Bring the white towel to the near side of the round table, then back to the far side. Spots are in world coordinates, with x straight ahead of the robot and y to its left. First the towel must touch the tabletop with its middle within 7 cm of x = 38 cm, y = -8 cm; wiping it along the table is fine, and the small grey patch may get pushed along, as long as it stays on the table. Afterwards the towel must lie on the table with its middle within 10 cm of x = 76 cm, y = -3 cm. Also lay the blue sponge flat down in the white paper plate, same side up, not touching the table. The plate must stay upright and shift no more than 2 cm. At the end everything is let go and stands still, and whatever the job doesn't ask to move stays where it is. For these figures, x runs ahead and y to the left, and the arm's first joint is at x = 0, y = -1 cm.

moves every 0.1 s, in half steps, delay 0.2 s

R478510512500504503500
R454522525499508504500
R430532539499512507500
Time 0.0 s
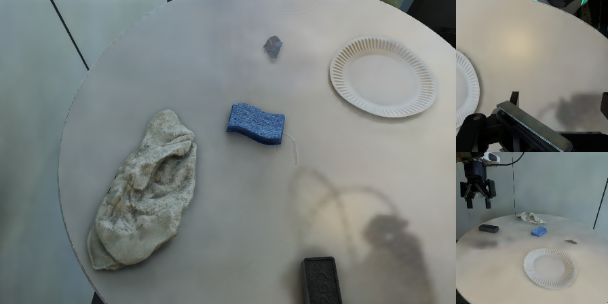C562 R593598300525596511500511401087e694535292

R418540549499516507500
R415542555500516506500
R412540555502516507500
R409536555502516507500
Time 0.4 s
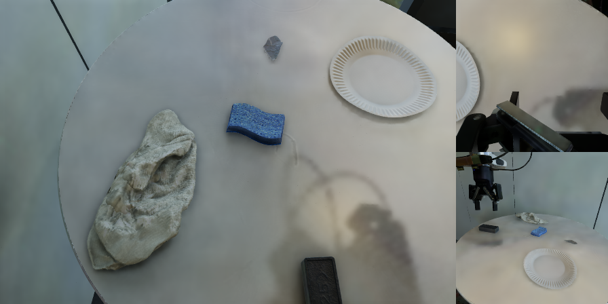C562 R585603303522597508496509401087e689533292

R408530553502518507500
R407528555502518507500
R405528556502518507500
R405528556502516507500
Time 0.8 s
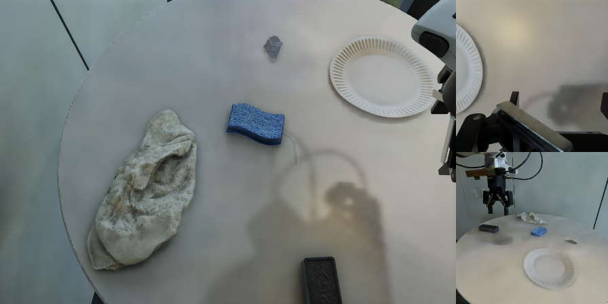C562 R574610310519598506489508401087e679530293

R404528558503516508500
R404530558503518508500
R405530556503518508500
R404530558502518507500
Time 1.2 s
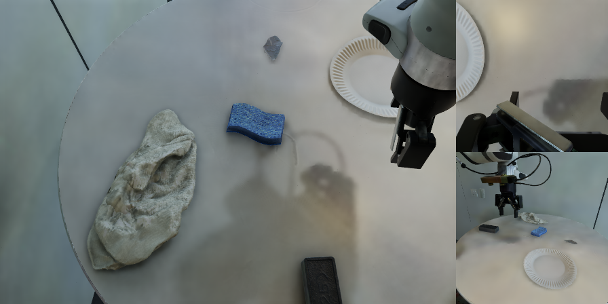C562 R562615316516599504481507402087e668527295

R404530558502516507500
R402530556502516507500
R402532556502518507500
R401532555500518508500
